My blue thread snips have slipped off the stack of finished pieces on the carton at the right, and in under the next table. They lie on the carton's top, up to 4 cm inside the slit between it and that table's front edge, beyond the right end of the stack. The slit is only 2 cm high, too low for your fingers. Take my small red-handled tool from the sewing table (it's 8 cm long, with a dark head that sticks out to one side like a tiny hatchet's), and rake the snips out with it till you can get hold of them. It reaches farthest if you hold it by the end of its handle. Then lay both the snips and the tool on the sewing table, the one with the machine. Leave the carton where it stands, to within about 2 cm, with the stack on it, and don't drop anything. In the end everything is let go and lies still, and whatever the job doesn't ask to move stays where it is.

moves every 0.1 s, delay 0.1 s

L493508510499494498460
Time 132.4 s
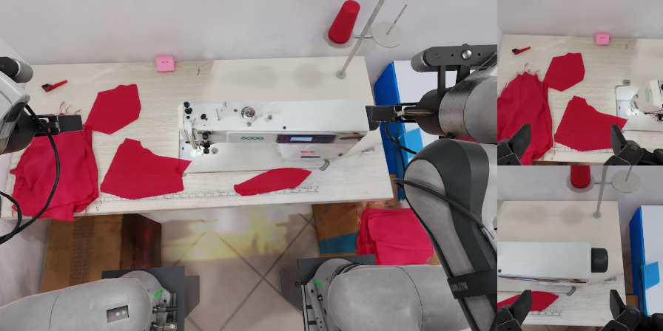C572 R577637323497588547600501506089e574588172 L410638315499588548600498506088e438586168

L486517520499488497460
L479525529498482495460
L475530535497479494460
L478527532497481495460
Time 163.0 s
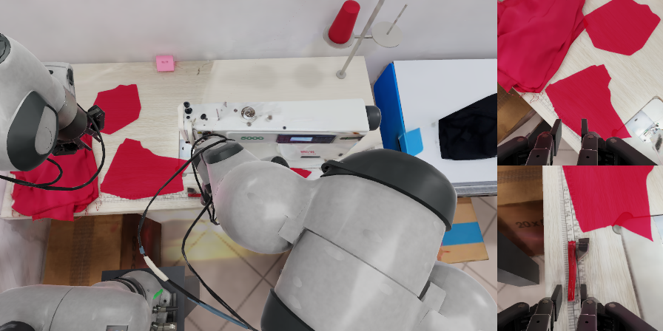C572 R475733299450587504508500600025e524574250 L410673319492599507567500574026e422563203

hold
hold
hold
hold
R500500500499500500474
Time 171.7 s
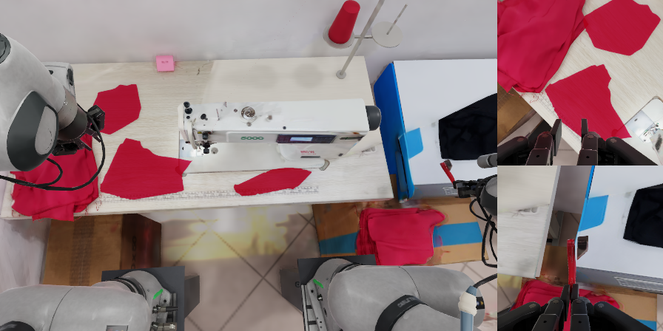C572 R649697297496594535598498517007e589569202 L410672319492599507567500574026e422563203

R533528486499499500493
R537531484499500501493
R530526486
R531525485499500500493
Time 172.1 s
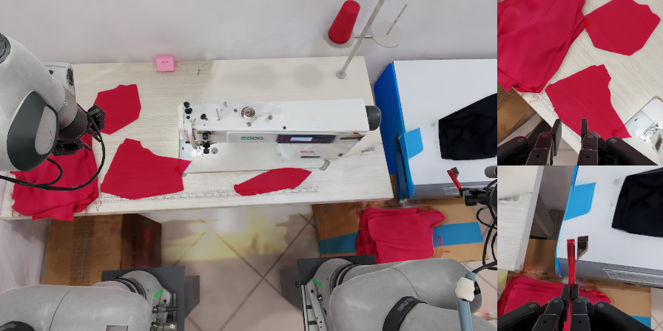C572 R658705294496593536599498516007e597570207 L410672319492599507567500574026e422563203

R533525486500500500493
R537529484
R529524487
R530523489501500501493
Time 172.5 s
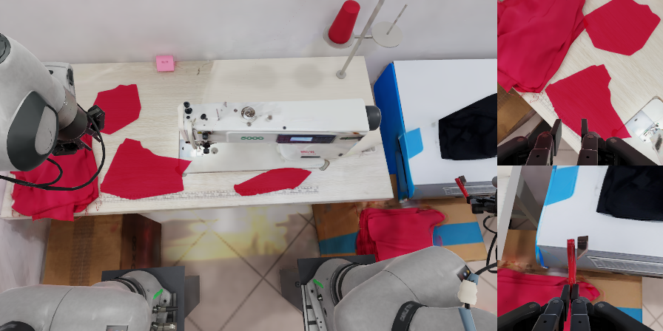C572 R667712289498594535599497513007e605572209 L410672319492599507567500574026e422563203

R531525490503500501493
R536529489504500501493
R528525492504499502493
R529527492504499502493
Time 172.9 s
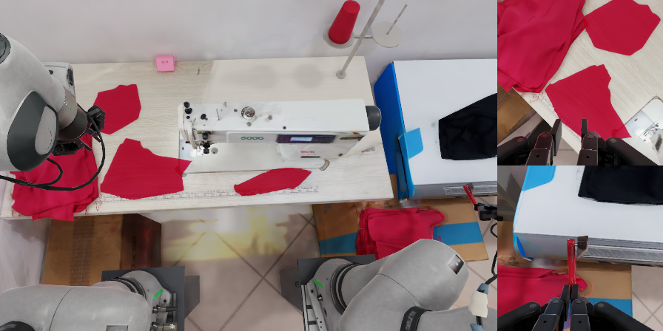C572 R676718286499593536599497510007e612577209 L410672319492599507567500574026e422563203

R530527493504498502493
R531528492503498501493
R529527493503498501493
R521522495502498501493
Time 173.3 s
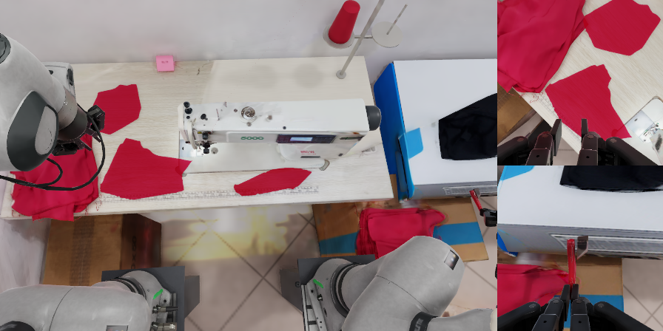C572 R684723283499592539600497508007e619583206 L410672319492599507567500574026e422563203

R518519496502498501493
R516517495
R515515495501497500493
R513514494500497500493
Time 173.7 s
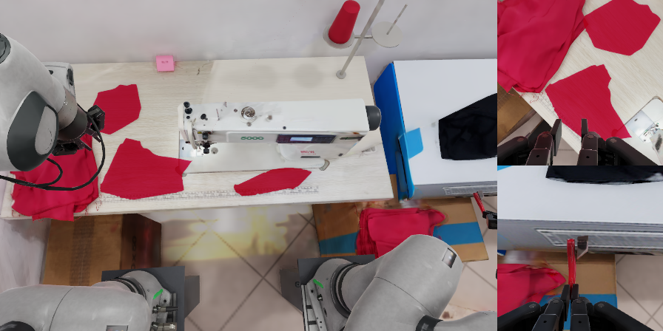C572 R689727282500591541600497507007e623588205 L410672319492599507567500574026e422563203

R511514495500497501493
R510513495500497501493
R510513494500496501493
R510513494500496501493
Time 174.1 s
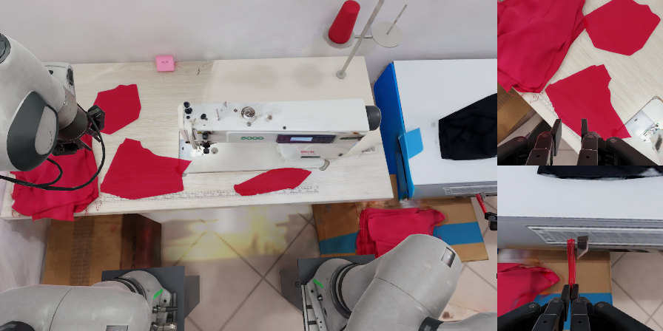C572 R692729282500591542600497506007e625590204 L410672319492599507567500574026e422563203

R508512494499496501493
R505511495499496501493
R502509495499496501493
R501508495498496501493
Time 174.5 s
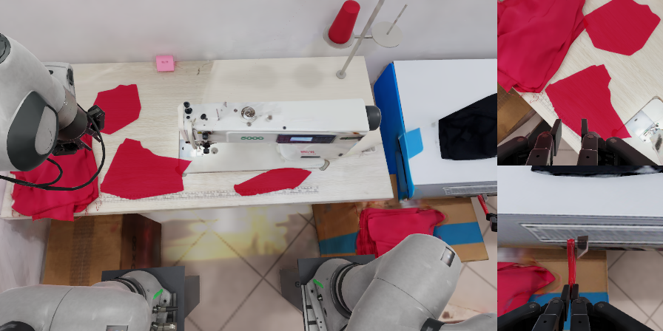C572 R693730281500591542600497505007e626592203 L410672319492599507567500574026e422563203

R501507495498496501493
R501507495498496501493
R501505496499497500493
R501504498
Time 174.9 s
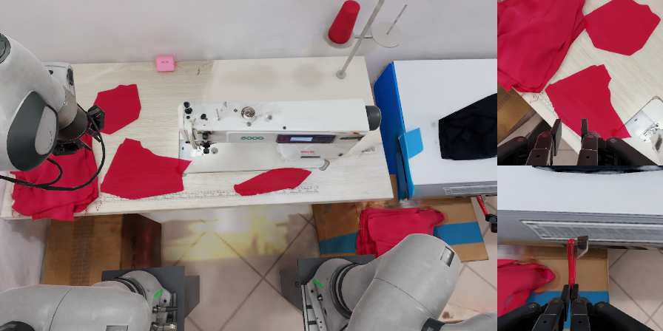C572 R694731280499591541600498508007e626593203 L410672319492599507567500574026e422563203

R500502499
hold
hold
hold
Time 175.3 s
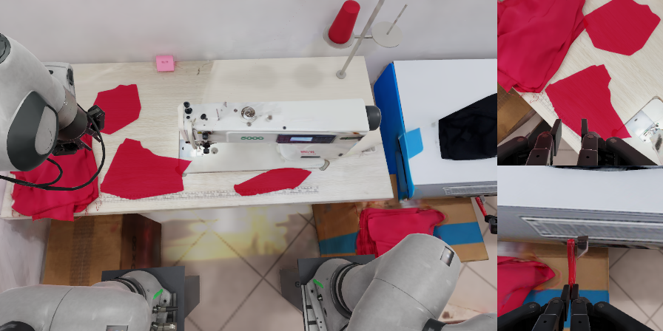C572 R694732280498591541600498509007e627594203 L410672319492599507567500574026e422563203

hold
R506510499
R513521499501501500493
R520533499502502500493
R524542501503503500493
R524540503504503499493
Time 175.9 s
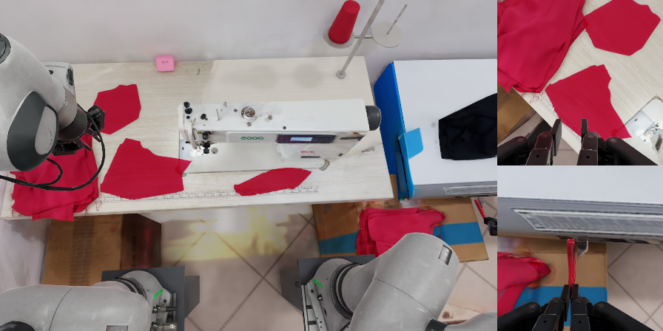C572 R697738278498591540600499508007e630598203 L410672319492599507567500574026e422563203

R526539504504503498493
R526535505504503498493
R525531504504503498493
R523526504504503497493
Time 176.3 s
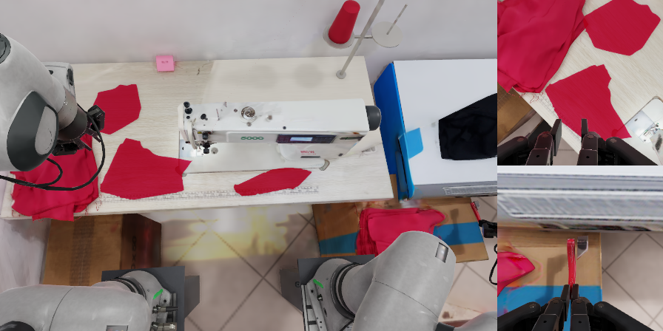C572 R702750278498590543600499507007e636608203 L410672319492599507567500574026e422563203

R519517503503502497493
R517513503502502497493
R516510503502502497493
R515508502502502497493
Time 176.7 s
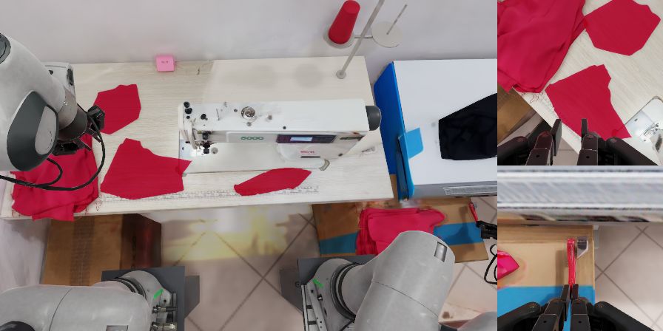C572 R705755279499590544600499505007e639615202 L410672319492599507567500574026e422563203

R514507502502502497493
R513507502501502497493
R513507502501502497493
R513507502501502497493
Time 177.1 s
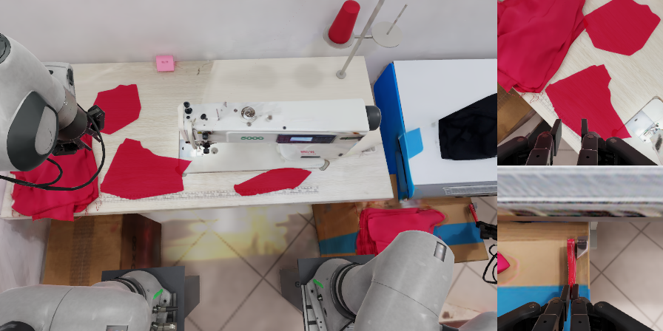C572 R706758278499589545600499505007e640618202 L410672319492599507567500574026e422563203

R512505502501501497493
R511502502501501497493
R509500501501501497493
R508498501501501497493
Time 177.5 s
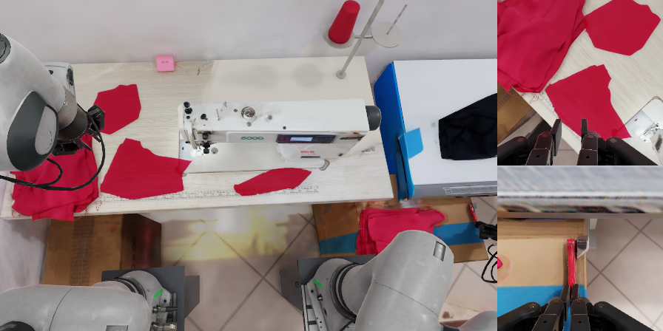C572 R708760279499589545600498505007e641620203 L410672319492599507567500574026e422563203

R507498501
R507497501
R506497501
R504498501
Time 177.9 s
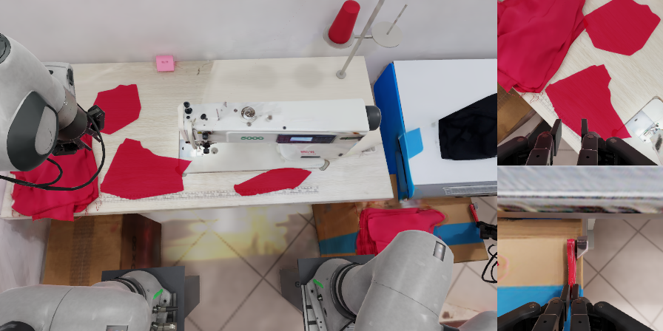C572 R709759279501589546600497504007e641620203 L410672319492599507567500574026e422563203

R502499501
hold
hold
hold
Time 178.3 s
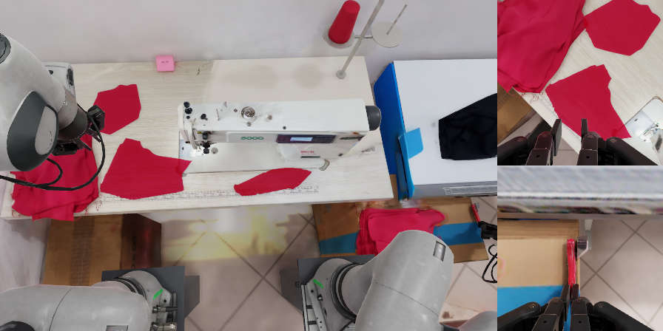C572 R710759279502589546600496504007e641621203 L410672319492599507567500574026e422563203

hold
R501503511500499499493
R503505522500497498493
R502506532500497499493
R502506536
R501505536
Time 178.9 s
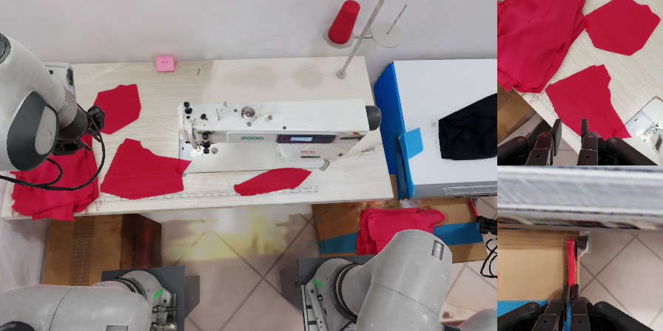C572 R709760287502589547600494508007e643622207 L410672319492599507567500574026e422563203

R501504533
R501504527498502500493
R502504522
R502505516
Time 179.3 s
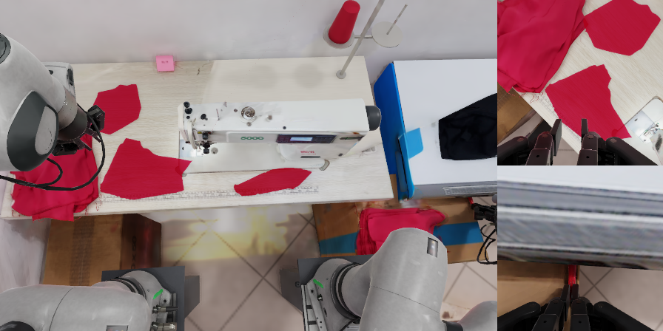C572 R709761297502589546599493509007e645624213 L410672319492599507567500574026e422563203

R502505512498501501493
R502506506499497501493
R501506501499494501493
R500507497499491502493
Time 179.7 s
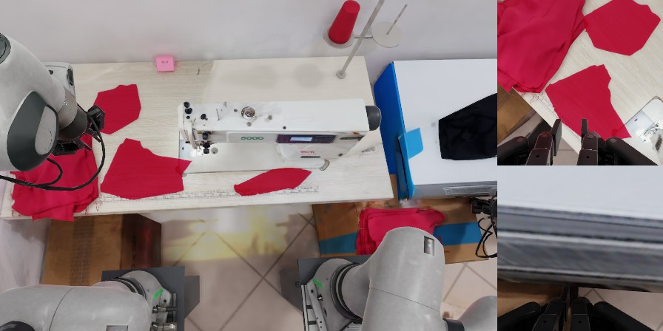C572 R709762300502589546599492512007e646624216 L410672319492599507567500574026e422563203

R498506496499488502493
R497506495499487503493
R495507494500486503493
R495506493500486503493
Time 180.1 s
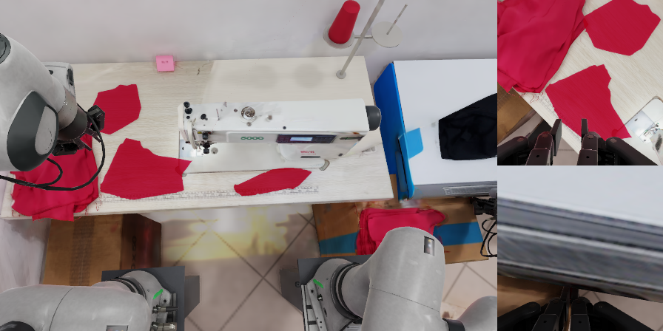C572 R710762300497590544597492523007e646626216 L410672319492599507567500574026e422563203

R495506493500486503493
R495506492500486503493
R495506492500485504493
R495506491499485504493
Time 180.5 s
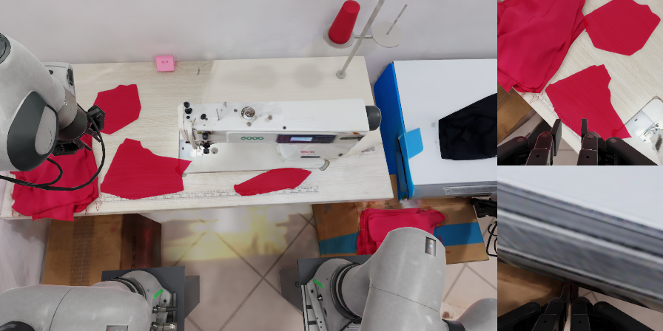C572 R710762300490590543593492537007e647629215 L410672319492599507567500574026e422563203

R496506491499485504493
R496506490499486503493
R497506490499486503493
R497506489499486503493
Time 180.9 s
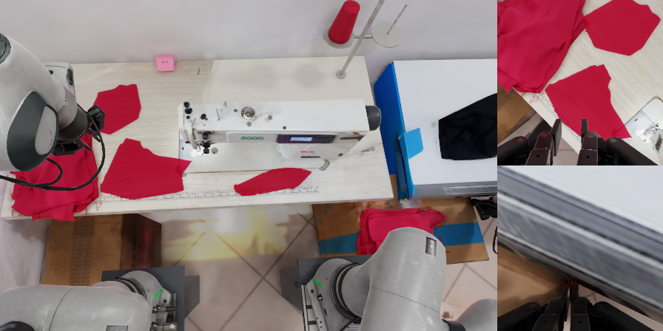C572 R710762299485590541588493548007e647631215 L410672319492599507567500574026e422563203

R497506489499485503493e501516496
R497506489499485503493
R497506489499485503493
R497505487500486503493
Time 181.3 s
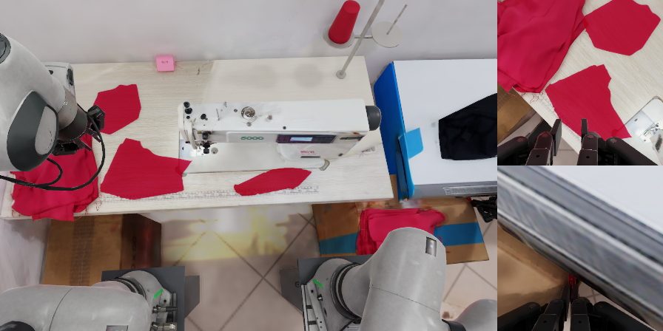C572 R710762298479590538580494559007e647633215 L410672319492599507567500574026e422563203

R497505485499486503493
R497503482499486503493
R497503480499485502493
R497502480499486502493
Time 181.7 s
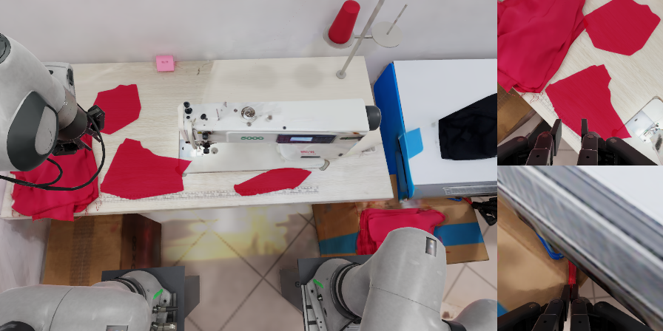C572 R710762295473590535572494569007e647635215 L410672319492599507567500574026e422563203

R496501482499487502493
R496500483499489502493
R496499484499490502493
R496498485499490503493
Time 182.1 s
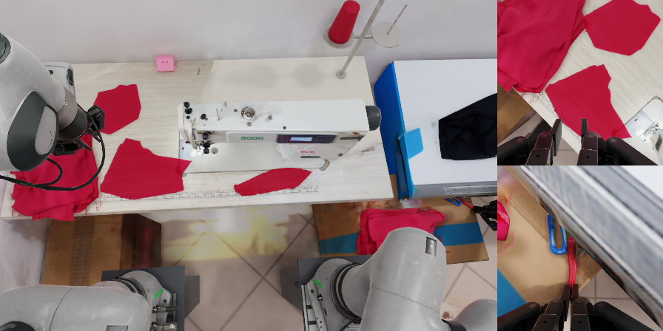C572 R710762291470590531564494577007e647635215 L410672319492599507567500574026e422563203

R496498485500490503493
R496498489500492503493
R496498493500495502493
R496498495500497502493
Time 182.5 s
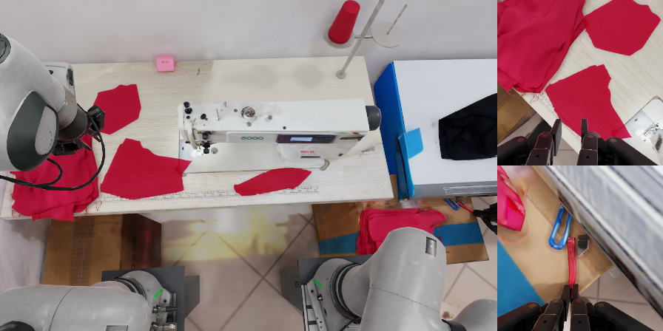C572 R710762289468590529559495581007e647635215 L410672319492599507567500574026e422563203

R496497496500498502493
R496497496
R496497496
R497497497
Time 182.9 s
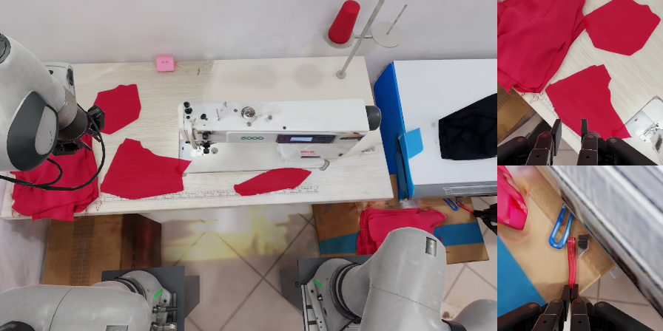C572 R709762288467590528558496582007e647636215 L410672319492599507567500574026e422563203

R498498499
R500498501
R500498502
R501498502
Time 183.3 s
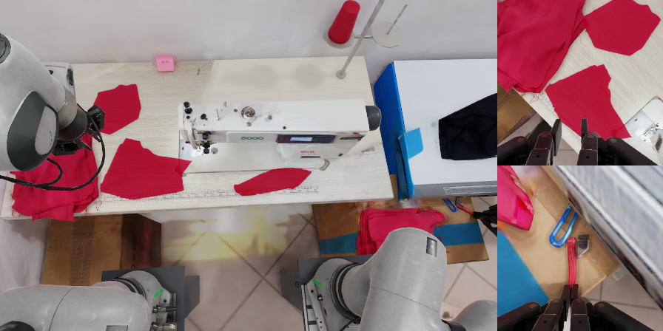C572 R709762287465589528557496582007e647636214 L410672319492599507567500574026e422563203

R501498502
R501499501
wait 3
R510497493498500500493
R519494485496501500493
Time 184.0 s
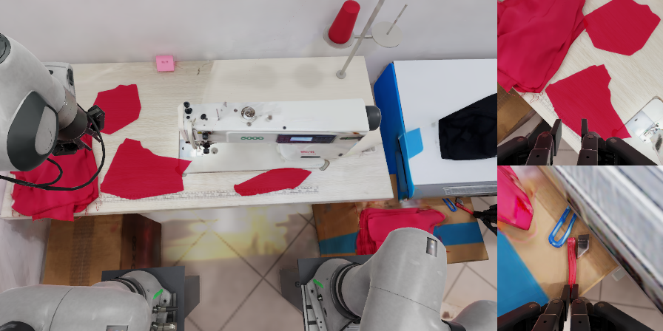C572 R709762287465589528557496582007e647636214 L410672319492599507567500574026e422563203

R521479484496502500493
R518466488496502500493
R509447495497503500493
R500430499497504501493
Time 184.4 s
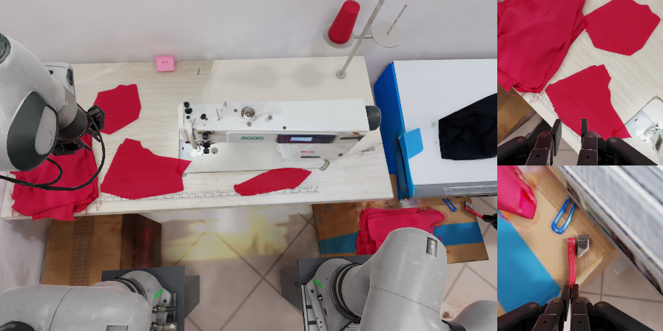C572 R715756284466590527558497581007e647633214 L410672319492599507567500574026e422563203

R489420502497506501493
R477416504497507502493e480435477
R461432506497507502493e477438475
R450450507497507502493
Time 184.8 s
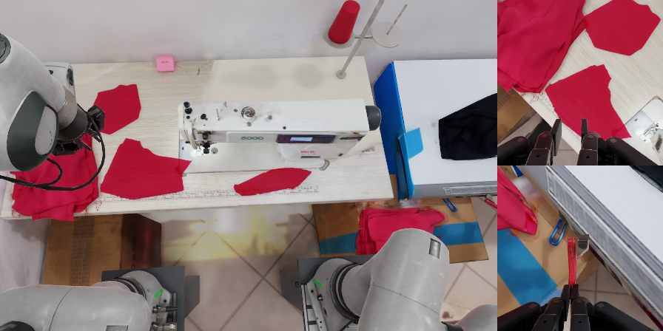C572 R716733287468590529562496578007e644623211 L410672319492599507567500574026e422563203

R442466507497506502493
R452482505497506502493
R451490507498506501493
R450494509498506501493
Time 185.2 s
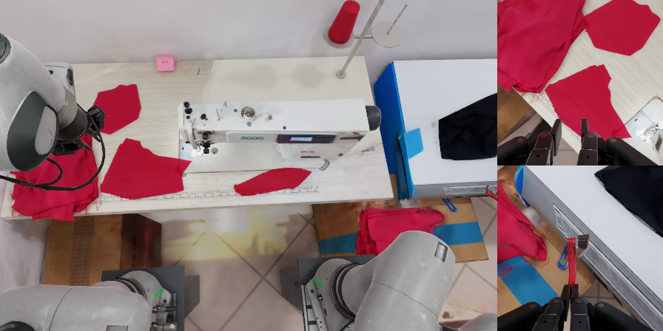C572 R705725290468590529565498576007e639613205 L410672319492599507567500574026e422563203

R444495513498507501493
R453496509498506501493
R451496508498506501493
R450496507498507501493
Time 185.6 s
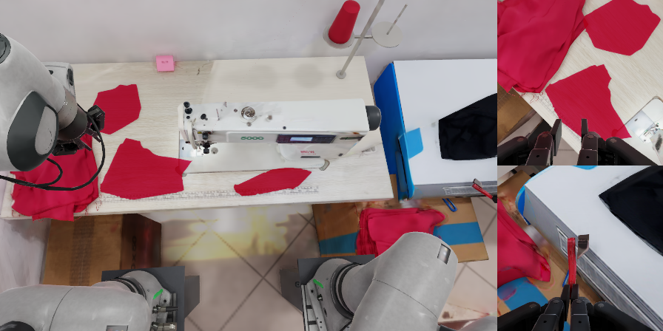C572 R694724295469590531567498575007e636608203 L410672319492599507567500574026e422563203

R445496509498507501493
R453497505497506501493
R452498505497506501493e483474497
R450498506497507500493e483474497
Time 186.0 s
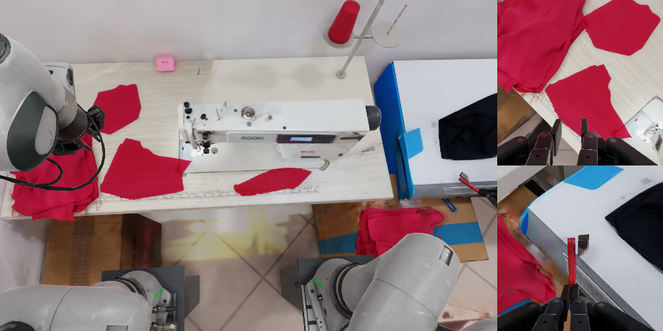C572 R682723301469589532569498572007e633603202 L410672319492599507567500574026e422563203

R446498508497507500493
R455500503497506500493
R454501502496506500493
R453502503496506499493
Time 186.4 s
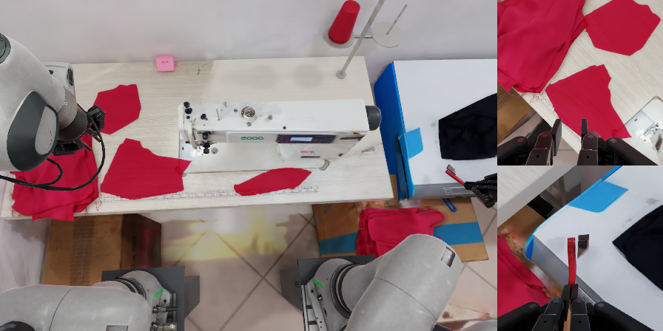C572 R672721305469589534571498570007e631600201 L410672319492599507567500574026e422563203

R448502505496507499493
R456503501496506499493
R454503500496506499493
R453503501496506499493
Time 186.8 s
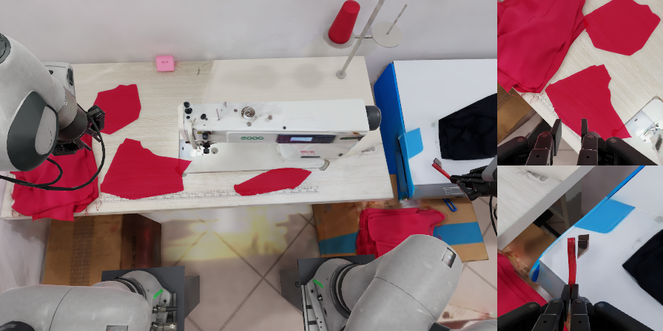C572 R660720311470589535574498568007e629596203 L410672319492599507567500574026e422563203

R448502503496506499493
R457503499496506499493
R456504499496506499493e487479510
R455504500496506499493e487479512
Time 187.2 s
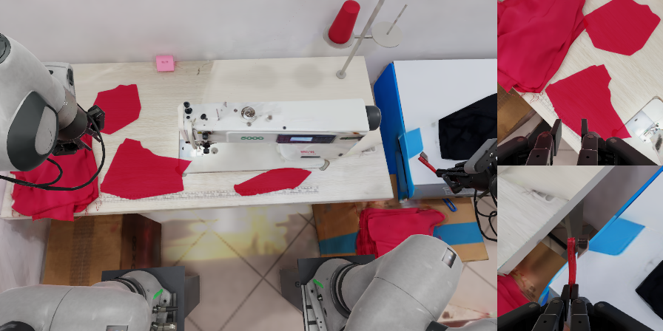C572 R650719314471589536575498566007e627593204 L410672319492599507567500574026e422563203

R449504503497507500493
R457505500497506500493
R456506500496506500493
R455506501496506499493
